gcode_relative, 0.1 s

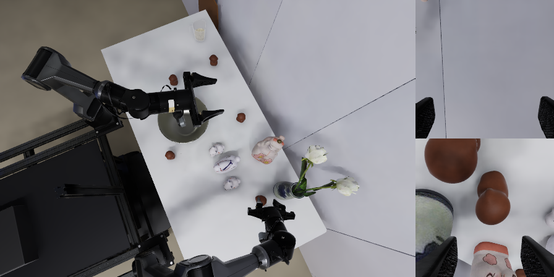R 464 -295 98, 25 43 -87, -87 50 0, 53. L 408 65 375, 95 -20 -23, 21 98 1, 88. Camera 279 -163 953, 10 21 -97, 91 -41 0

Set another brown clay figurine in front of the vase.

T1 G91 G1 X-1.5 Y2.2 Z0.1 A0.1 B0.1 C0.3 S54.7
T2 G91 G1 X0.0 Y0.0 Z0.0 A0.0 B0.0 C0.0 S88.3
